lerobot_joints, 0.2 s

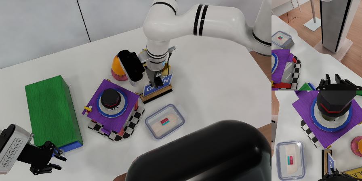R joints 75 94 -140 -55 -100 -79 132, 382 -117 111, 0 -1 -100, 100 9 0, 4. L joints -35 -79 111 58 -96 -99 -229, 237 240 136, -35 -45 -82, -67 73 -11, 21. Camera 99 56 767, 38 -15 -91, -36 -93 0
{"right_j1.pos": 74.6, "right_j2.pos": 94.4, "right_j3.pos": -139.8, "right_j4.pos": -55.0, "right_j5.pos": -99.7, "right_j6.pos": -78.5, "right_j7.pos": 132.2, "right_grip.pos": 6, "left_j1.pos": -35.0, "left_j2.pos": -78.6, "left_j3.pos": 111.4, "left_j4.pos": 57.6, "left_j5.pos": -96.2, "left_j6.pos": -99.2, "left_j7.pos": -228.7, "left_grip.pos": 34}

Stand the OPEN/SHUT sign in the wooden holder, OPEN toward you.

{"right_j1.pos": 74.2, "right_j2.pos": 95.1, "right_j3.pos": -140.1, "right_j4.pos": -54.2, "right_j5.pos": -100.0, "right_j6.pos": -77.9, "right_j7.pos": 131.7, "right_grip.pos": 0, "left_j1.pos": -35.0, "left_j2.pos": -78.6, "left_j3.pos": 111.4, "left_j4.pos": 57.6, "left_j5.pos": -96.2, "left_j6.pos": -99.2, "left_j7.pos": -228.7, "left_grip.pos": 35}
